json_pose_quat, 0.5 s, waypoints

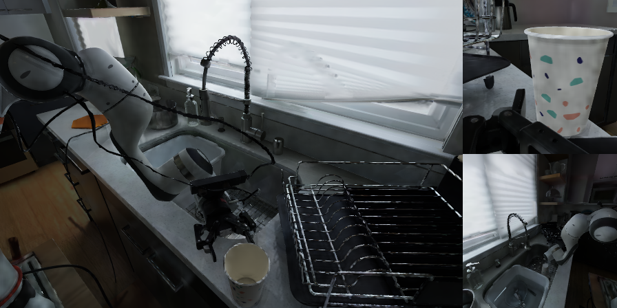R 382 -352 60, -49 -87 0, -87 49 1, 88. Camera 126 -572 537, 64 55 -53, 64 -77 -3
{"arm": {"position": [0.382, -0.352, 0.060], "rotation": [0.614, 0.359, -0.608, 0.353], "gripper": 0.088}}

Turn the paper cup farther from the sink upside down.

{"arm": {"position": [0.346, -0.418, 0.053], "rotation": [0.601, 0.361, -0.620, 0.351]}}
